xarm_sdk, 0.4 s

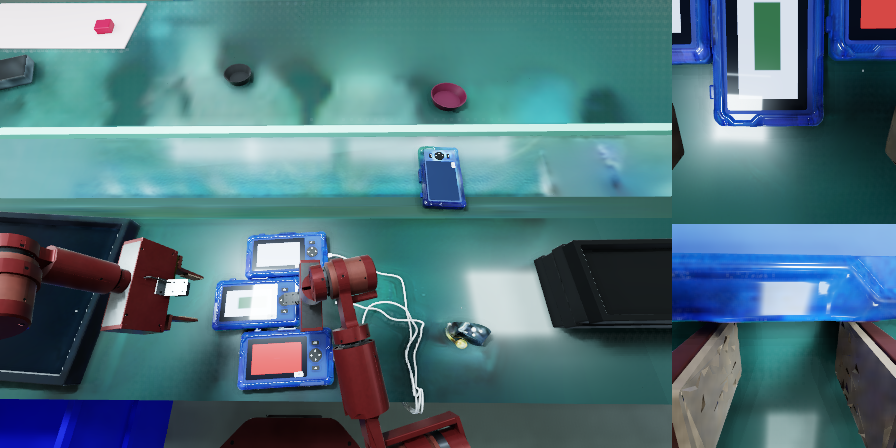R 505 -91 16, 9 17 -98, 99 7 11, 33. L 476 116 179, 3 -34 -94, -100 -6 0, 74. Camera 354 -176 767, 43 2 -90, 1 -100 -2
right.set_servo_cartesian([504.7, -91.3, 15.8, 173.7, -9.1, 95.0])
right.set_gripper_position(374)
left.set_servo_cartesian([476.2, 115.7, 179.3, -179.8, -19.7, -86.4])
left.set_gripper_position(850)

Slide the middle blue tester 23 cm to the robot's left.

right.set_servo_cartesian([503.6, -67.0, 18.6, 172.5, -10.8, 95.3])
right.set_gripper_position(350)
left.set_servo_cartesian([475.9, 114.5, 176.3, -179.9, -19.8, -86.3])
